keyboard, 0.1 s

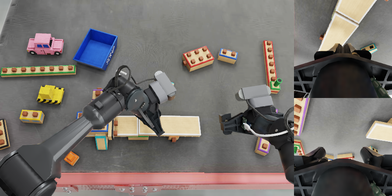R 284 708 318, -11 82 56, -98 0 -19, 76. L 42 736 334, 34 92 19, -49 -1 87, 0. Camera 840, 3 88 47, 100 -3 0

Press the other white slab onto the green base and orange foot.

L> a2 f2 s1 q1 j1
